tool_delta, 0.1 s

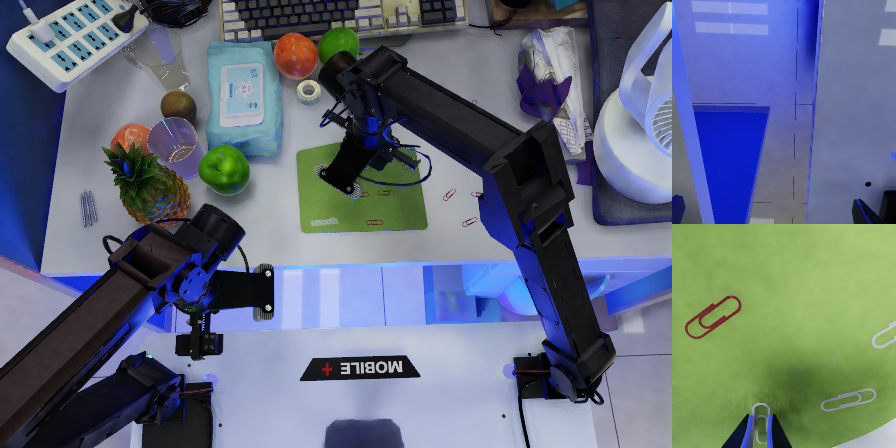R 50 853 400, 1 100 -2, -83 2 56, 8. L -189 795 145, -1 100 0, 3 0 -100, 86. Camera 871, -1 95 32, 100 1 0

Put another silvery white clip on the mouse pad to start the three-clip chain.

R515494481500500516492 L500500500500500500501
